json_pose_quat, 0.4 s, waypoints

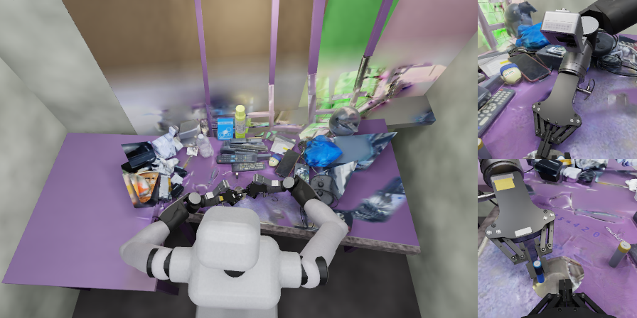R 442 -16 11, 3 88 -48, 100 -4 0, 0. L 406 3 34, 36 -81 -46, -92 -40 -1, 9. Camera -127 -18 1342, 50 3 -87, 5 -100 0
{"right": {"position": [0.442, -0.016, 0.011], "rotation": [0.353, -0.619, -0.598, -0.367], "gripper": 0.000}, "left": {"position": [0.406, 0.003, 0.034], "rotation": [0.282, 0.714, -0.469, 0.436], "gripper": 0.009}}

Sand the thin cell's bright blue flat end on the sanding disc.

{"right": {"rotation": [0.353, -0.619, -0.598, -0.368]}, "left": {"position": [0.425, 0.011, 0.029], "rotation": [0.281, 0.718, -0.471, 0.428], "gripper": 0.000}}
